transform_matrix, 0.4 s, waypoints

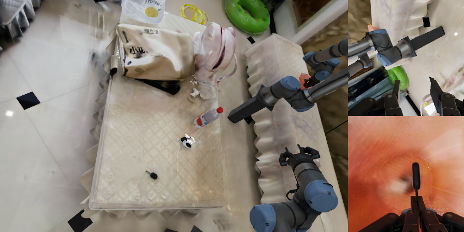R -271 -957 47, -32 -13 -94, -88 -34 34, 3. L 19 81 382, -9 -83 -54, 42 47 -78, 42. Camera 544 692 945, -6 -53 -84, -77 -52 38
right matrix: 0.360 -0.876 -0.321 -0.271 -0.933 -0.337 -0.125 -0.957 0.001 0.345 -0.939 0.047; gripper: 0.003
left matrix: -0.905 0.415 -0.089 0.019 0.296 0.466 -0.834 0.081 -0.305 -0.781 -0.545 0.382; gripper: 0.042

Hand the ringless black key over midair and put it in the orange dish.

right matrix: 0.355 -0.878 -0.322 -0.272 -0.935 -0.333 -0.124 -0.956 0.002 0.345 -0.939 0.044; gripper: 0.026
left matrix: -0.905 0.415 -0.089 0.018 0.296 0.466 -0.834 0.081 -0.305 -0.781 -0.545 0.382
